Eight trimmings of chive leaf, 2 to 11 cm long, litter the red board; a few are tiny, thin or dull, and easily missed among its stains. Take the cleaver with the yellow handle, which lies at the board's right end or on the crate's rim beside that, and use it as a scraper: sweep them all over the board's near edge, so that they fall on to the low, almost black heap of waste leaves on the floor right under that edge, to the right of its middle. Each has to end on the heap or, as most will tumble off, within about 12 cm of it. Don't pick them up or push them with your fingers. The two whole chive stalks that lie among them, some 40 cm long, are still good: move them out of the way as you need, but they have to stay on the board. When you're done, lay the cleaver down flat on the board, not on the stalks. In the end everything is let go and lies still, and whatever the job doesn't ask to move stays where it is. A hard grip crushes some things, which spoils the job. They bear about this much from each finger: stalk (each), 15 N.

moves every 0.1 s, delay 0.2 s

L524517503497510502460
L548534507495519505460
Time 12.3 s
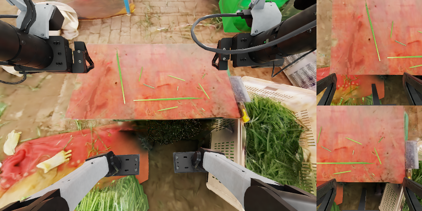C569 R553569308498588547600498507098 L442569303499588548600499502098

L564545508493527507460
L565545506494528509467
L562543506494528509478
L560546507493529510494
L557548508492531511500
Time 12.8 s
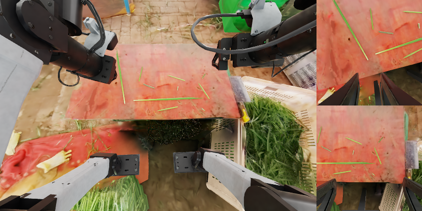C569 R553569308498588547600498507098 L465585306509592539595504470029

L555548507492533511500
L552545507492534511500
L550543507492535511500
L548540508493535510500
L547534511495536508500
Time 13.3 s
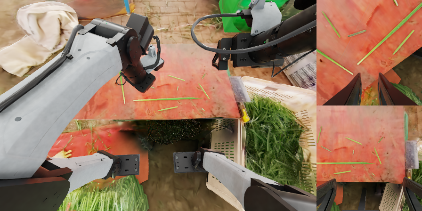C569 R553569308498588547600498507098 L489606308510597520573507432026

L546527514497537506500
L544525514496538506500
L538522512496535505500
L532520510496533505500
L523512507498526503500
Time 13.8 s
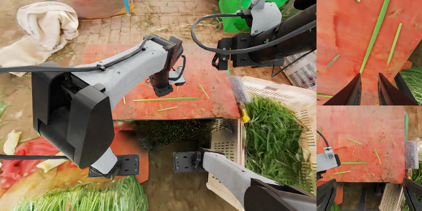C569 R553569308498588547600498507098 L506623310503600504535502406026

L518506507500520502500
L511499506501512500500
L508496506502507500500
L506496505501504499500
L506496505501503499500
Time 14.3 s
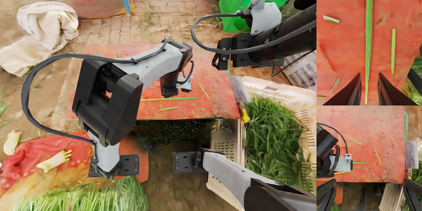C569 R553569308498588547600498507098 L512629311499600498510498400026

L506497504501503499500
L506497504
L505498503
L504499502
L502499500
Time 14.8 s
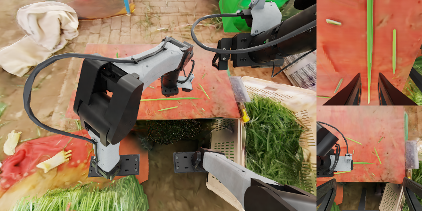C569 R553569308498588547600498507098 L513629312499600499507499400026

hold
hold
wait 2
L501512499500499500494
L501524499500499500494
L499535496
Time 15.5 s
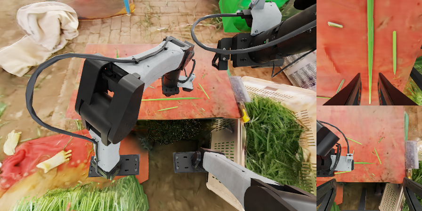C569 R553569308498588547600498507098 L514628313500600499506499400025

L494543491497499503500
L493537490496499503500
L493529492497499502500
L494521493
L494519494
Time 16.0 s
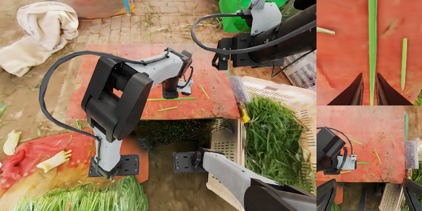C569 R553569308498588547600498507098 L515639313500600500505500400021

L494515493498499502500
L494513493497499502500
L494510493498499502500
L494509494
L494508494
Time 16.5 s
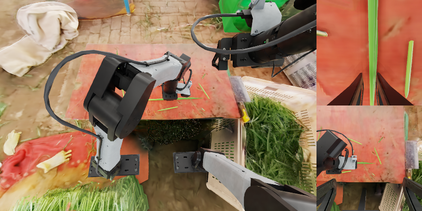C569 R553569308498588547600498507098 L515642313501600501505500400021

L494508494
L496506495
L497503498
L498502499
L498502499
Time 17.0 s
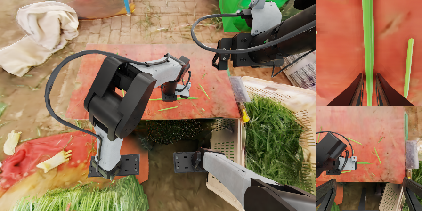C569 R553569308498588547600498507098 L514644312500600499505499400021

L498501499499499501495
L498500499499499501495
L498500499499499500495
L499500499500499500495
L499500499
L498500498
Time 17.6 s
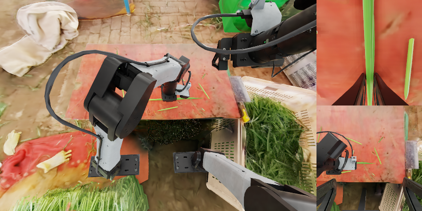C569 R553569308498588547600498507098 L514644312499600500505500400014

L498500498
L498500498
L498500498
L499500498
L499500498
L499500498
L499500498
L499500498
L499500498
L499500498
L499500498
L499500498
L499500498
L499500498
L499500498
L499500498
L499500498
L499500498
L499500498
L499500498
L499500498
L499500498
L499500498
L499500498
L499500498
L499500498
L499500498
L499500498
L499500498
L499500498
L499500498
L499500498
L499500498
L499500498
L499500498
L499500498
L499500498
L499500498
L499500498
L499500498
L499500498
L499500498
L499500498499500500506
L499500498499500500506
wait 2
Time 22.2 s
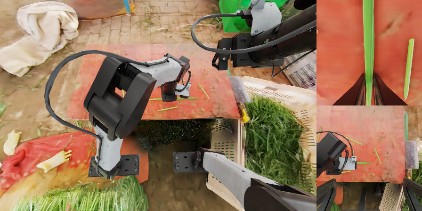C569 R553569308498588547600498507098 L514644312500600499506499400015

hold
hold
L498500500500500500495
L498500500500500500495
L499500500500500500495
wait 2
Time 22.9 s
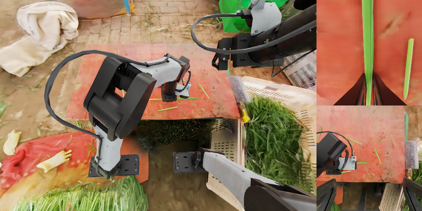C569 R553569308498588547600498507098 L514644312499600499506499400012

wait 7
L499500499500500500506
L499500499500500500506
hold
hold
hold
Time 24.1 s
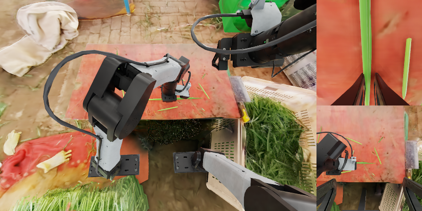C569 R553569308498588547600498507098 L514644311500600499506499400016

hold
L499500501500500501492
L499500501500500501492
hold
L501500502
L501500502
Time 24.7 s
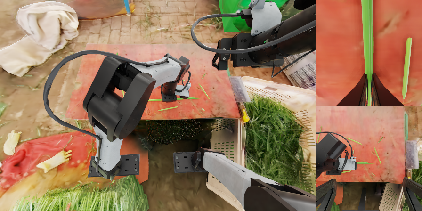C569 R553569308498588547600498507098 L514644311500600499506499400009

L501500502
L500500502
L501500502
L501500502
L501500502
L501500502
L501500502
L501500502
L501500502
L501500502
hold
L500492501
L499484500
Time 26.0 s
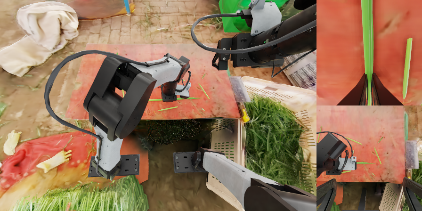C569 R553569308498588547600498507098 L514644312499600499506499400009

L495473503501498499500
L493463507502495498500
L485457513504489497500
L476453519506484496500
L476457519507484495500
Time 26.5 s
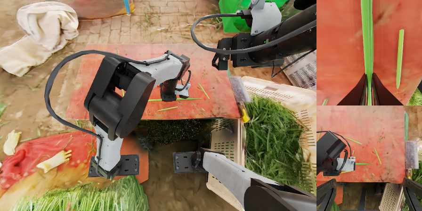C569 R553569308498588547600498507098 L511640310495600494508494400009

L481462517508487495500
L491470511507493495500
L497475506506497496500
L500477505505498496500
L500477505505499496500
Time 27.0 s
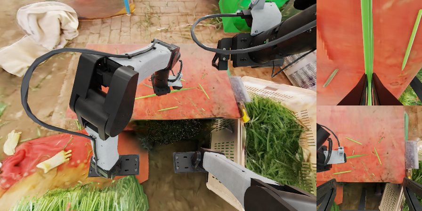C569 R553569308498588547600498507098 L503634314496600494524496403009

L501477505506499496500
L501477505506499496500
L501480505505499496500
L500486503503499497500
L500494501
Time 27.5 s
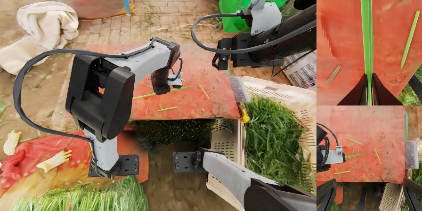C569 R553569308498588547600498507098 L503631315498600497524498403009

hold
hold
hold
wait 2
L480500507500490500500
L458500515500481500500
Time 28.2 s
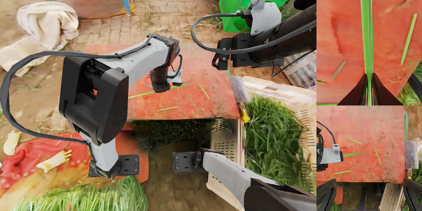C569 R553569308498588547600498507098 L503628316499600499525499403009

L440500521500473500500
L435501519500471501500
L437504515498471501500
L438506513498471501500
L438506515498471501500
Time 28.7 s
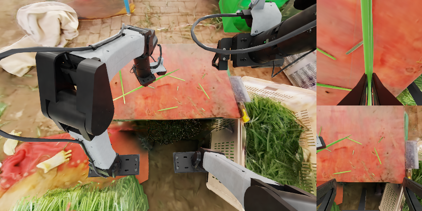C569 R553569308498588547600498507098 L484627324501600501552500415009

L439506517498471501500
L440508521498471500500
L440514521497471500500
L440520519495470500500
L441521519495470500500
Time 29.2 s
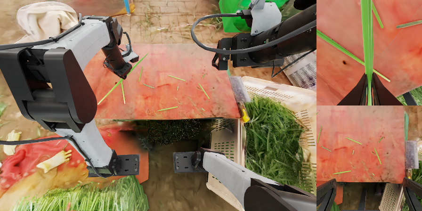C569 R553569308498588547600498507098 L457624333501600504582502443009

L441522520496470500500
L440523520496470499500
L440527519496470499500
L442532519496470499500
L454536515496475499500
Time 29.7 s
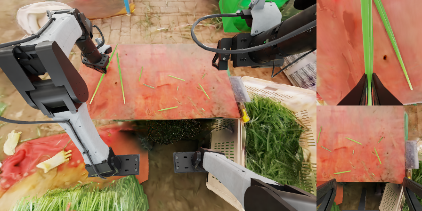C569 R553569308498588547600498507098 L430626342500600503598501482009

L465539511496480499500
L481539505495488499500
L490539502495493499500
L496537500496496499500
L498535499496498499500
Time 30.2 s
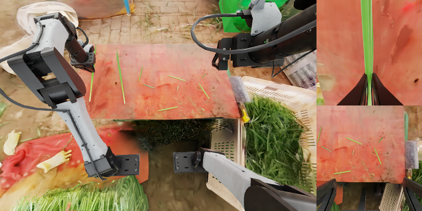C569 R553569308498588547600498507098 L413634348500600503599500510009

L500531495495499499500
L502531491493499498500
L502530491493500498500
L501528491493500498500
L501529491493500498500
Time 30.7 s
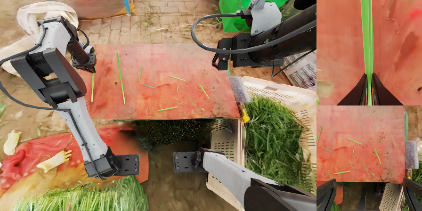C569 R553569308498588547600498507098 L412636350499600504599500512009

L501529492493500498500
L501525492494500498500
L501516495496500499500
L500504498
hold
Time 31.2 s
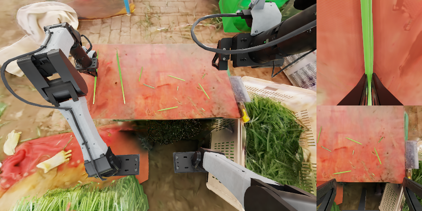C569 R553569308498588547600498507098 L413643348501600499599499513009

hold
L499499501501500501519
L499499501501500501519
L499499499500500501510
L498499498
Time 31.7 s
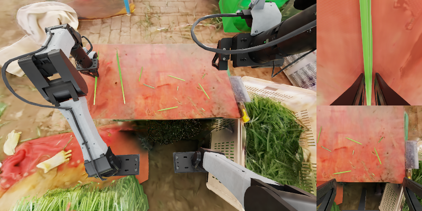C569 R553569308498588547600498507098 L413643348502600499599498513022

L498500498
L498499498
L500481495
L501463493
L507440486506501502500
L509418488517502505500
L516403477521503505540
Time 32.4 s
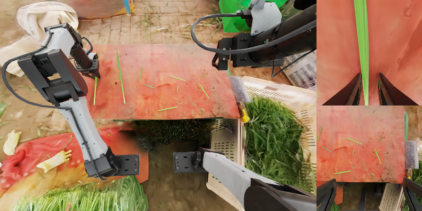C569 R553569308498588547600498507098 L415642344505600494599496513027

L521398472523504505540
L527407467522505503540
L531420463519505501532
L534428460517506501520
L535430459517506501505
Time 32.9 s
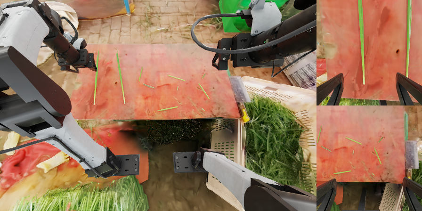C569 R553569308498588547600498507098 L421611332499599516599499512085

L538430456517507501500
L541430454517507501500
L539434456516506501500
L537439457516506500500
L529454468513505500500
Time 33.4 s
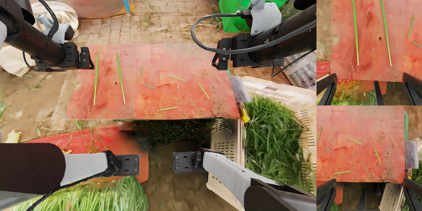C569 R553569308498588547600498507098 L432585314497594535600500508097

L523464477510504500500
L516477488507503499500
L511482495506502499500
L508483497506502500500
L508483497506502500500
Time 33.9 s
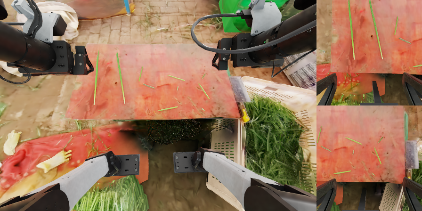C569 R553569308498588547600498507098 L440573304498590543600500504097

L508483497506502500500
L508483497506502500500
L507484497505501500500
L504489498503501500500
L502496500
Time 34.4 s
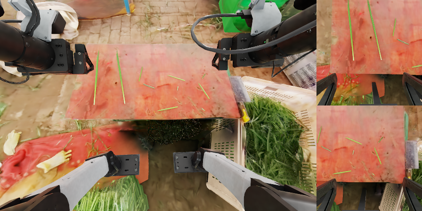C569 R553569308498588547600498507098 L441571303499589546600499504097

hold
hold
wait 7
R524515499495501500466
R548529498491501500466
R563544498486500500483
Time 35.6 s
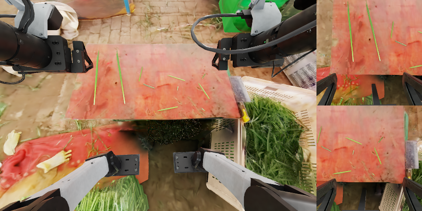C569 R554569308498588547600498506090 L442569303499588548600499503097

R563551498485497501500
R560552499485495501500
R559552498486495501500
R556556498485495501500
R556559496484496500500
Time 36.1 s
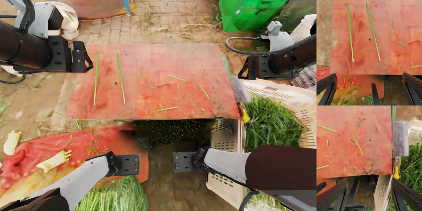C569 R581587307501596529600499498065 L442569303499588548600499503097

R554563495482497500500
R553565493481498499500
R547559494482499498500
R542550496484499497500
R532532498490499496500
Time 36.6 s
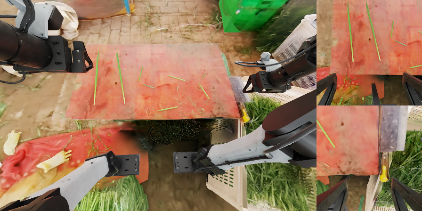C569 R602614306497600506600503498065 L442569303499588548600499503097

R525521500493499495500
R517507500497499496500
R513501501499499496500
R510499501
R509498502
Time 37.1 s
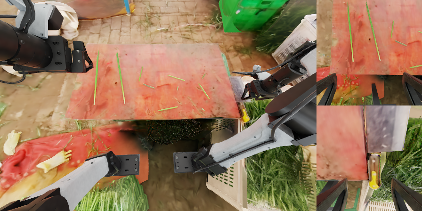C569 R610626305497600493600503499065 L442569303499588548600499503097

R508498501
R508498501
R506499501
R504500501
R502501501
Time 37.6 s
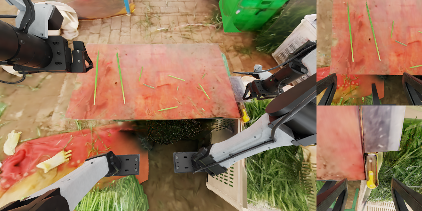C569 R612626305499600493600500499065 L442569303499588548600499503097

hold
hold
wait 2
R503514497499500501509
R506528494497499501509
R505541490495498502505
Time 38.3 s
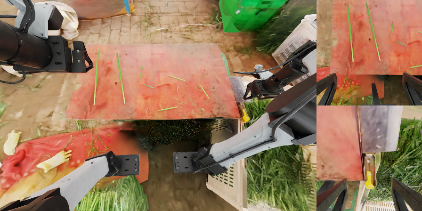C569 R613626306501600493600499499066 L442569303499588548600499503097

R499549485492497504500
R494544485492498505500
R492536487494499504500
R492521490496499503500
R491512491497499503500
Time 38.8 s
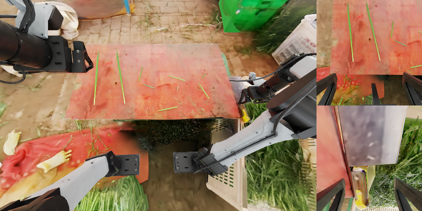C569 R617640305501600491600499501073 L442569303499588548600499503097

R492508492497500503500
R492507492497500503500
R492507492497500503500
R492507492497500502500
R493506492497500502500
R495504495
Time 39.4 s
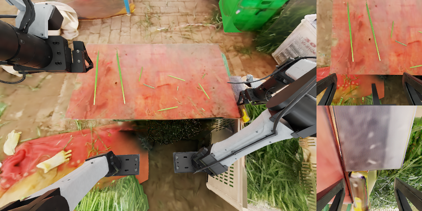C569 R617643304500599490600500502073 L442569303499588548600499503097

R498501499
hold
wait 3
R499500499500500500460
R499500499500500500460
R501500500500500499479
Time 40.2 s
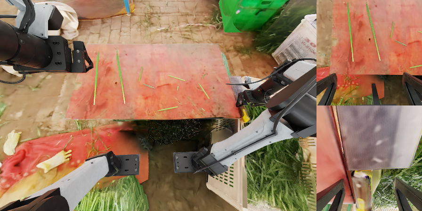C569 R615644303499599488600501502063 L442569303499588548600499503097

R503498502
R502498503
R503498502
R503502502501500499510
R502506502501500499510
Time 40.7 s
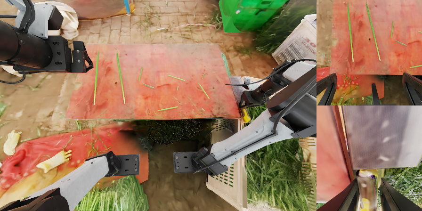C569 R615645302498599487600502502033 L442569303499588548600499503097

R500509501500500500506
R497513499
R497511498
R496508497
R496505498
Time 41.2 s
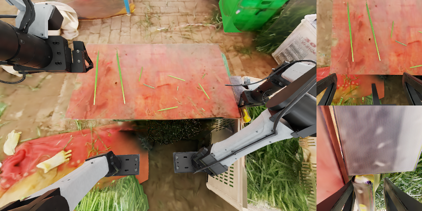C569 R616646303501599488600499502042 L442569303499588548600499503097

R497504499
R497504499
R497504498
R497503499
R498502499
R498501500
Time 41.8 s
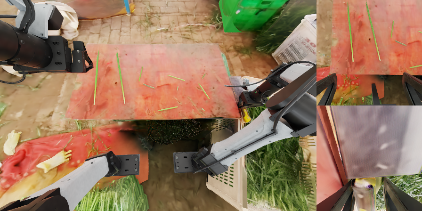C569 R616648303500599487600500502042 L442569303499588548600499503097

hold
hold
R499500500500500501460
R499500499500500501460
R500500500500500500471
R500500500500500500471
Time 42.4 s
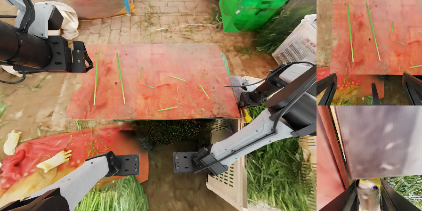C569 R615648303499599487600501502029 L442569303499588548600499503097

R500500500500500500471
R498485501
R495471501500501501490
R474457509501505502490
R458445521504507502490
R434444532508511504490
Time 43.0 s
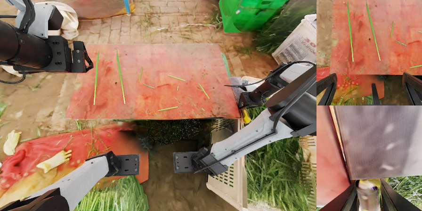C569 R613647301496599484600504499029 L442569303499588548600499503097

R411447543512513509490
R404459547514512511490
R403468541512515512490
R413471536511520510490
R417469534511522508490
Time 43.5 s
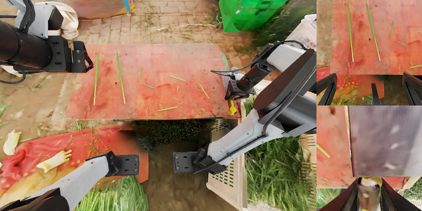C569 R587634309488598483599510489030 L442569303499588548600499503097

R416468536511523509490
R415469537511523509490
R414470536511523510490
R414471534511523511490
R414471534511523512490
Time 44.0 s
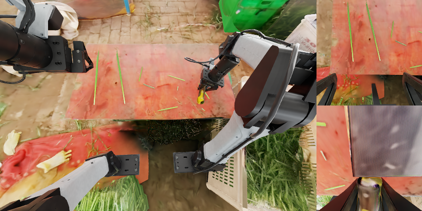C569 R553632321477597492593519470030 L442569303499588548600499503097

R414470533510523513490
R414470532510523513490
R414471533509523513490
R415472534509522513490
R416474536508522512490
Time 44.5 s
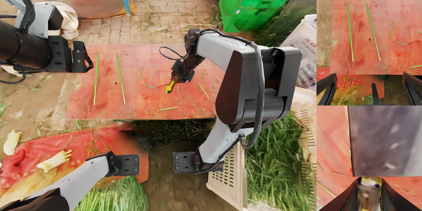C569 R519630334468594508582532453030 L442569303499588548600499503097

R416476541509522512490
R417476543510522511490
R433475538510520509490
R448474534510518507490
R472472527509513505490
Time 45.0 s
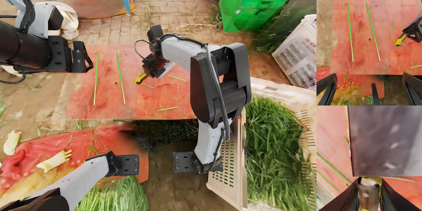C569 R485631344460589522566544440030 L442569303499588548600499503097

R486470524509509503490
R493468520509506503490
R493467519510503502490
R493469517510501502490
R492468517510501503490
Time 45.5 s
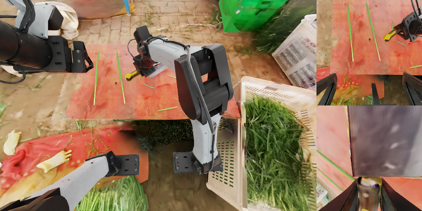C569 R477632347462589527557545432030 L442569303499588548600499503097

R493472513509500502490
R495479508506500502490
R496484503504499501490
R497486502503499502490
R498488501503500501490
